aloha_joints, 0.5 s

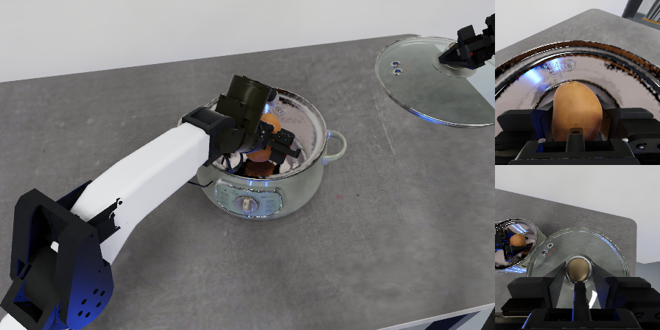R joints -30 110 120 -68 -32 -40, 442 -455 260, 62 22 -75, 31 -95 -2, 44. L joints -44 149 138 -30 -1 0, 490 -168 78, 53 -50 -68, -69 -72 0, 51. Camera -10 -23 612, 63 -13 -76, -20 -98 0
[-0.771, 2.609, 2.407, -0.521, -0.026, 0.004, 0.58, -0.524, 1.921, 2.087, -1.182, -0.560, -0.690, 0.50]

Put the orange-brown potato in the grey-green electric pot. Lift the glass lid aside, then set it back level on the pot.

[-0.766, 2.631, 2.421, -0.505, -0.015, 0.008, 0.14, -0.524, 1.920, 2.087, -1.182, -0.560, -0.691, 0.00]
